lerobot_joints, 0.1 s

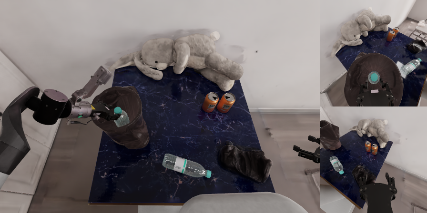R joints -52 30 79 -126 32 45 68, 259 -438 254, 77 30 -57, 37 -93 1, 71. L joints 59 109 -58 -102 -74 45 -32, 471 243 233, 38 -45 -81, -77 -64 0, 49. Camera 113 86 823, 52 -5 -85, -10 -100 0
{"right_j1.pos": -51.8, "right_j2.pos": 30.5, "right_j3.pos": 79.0, "right_j4.pos": -126.1, "right_j5.pos": 32.5, "right_j6.pos": 44.9, "right_j7.pos": 68.0, "right_grip.pos": 100, "left_j1.pos": 58.8, "left_j2.pos": 108.6, "left_j3.pos": -58.4, "left_j4.pos": -102.2, "left_j5.pos": -73.5, "left_j6.pos": 45.2, "left_j7.pos": -31.7, "left_grip.pos": 69}

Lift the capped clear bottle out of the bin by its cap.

{"right_j1.pos": -51.8, "right_j2.pos": 30.5, "right_j3.pos": 79.0, "right_j4.pos": -126.1, "right_j5.pos": 32.5, "right_j6.pos": 44.9, "right_j7.pos": 68.0, "right_grip.pos": 100, "left_j1.pos": 60.3, "left_j2.pos": 109.7, "left_j3.pos": -58.3, "left_j4.pos": -102.0, "left_j5.pos": -74.7, "left_j6.pos": 44.1, "left_j7.pos": -29.9, "left_grip.pos": 67}
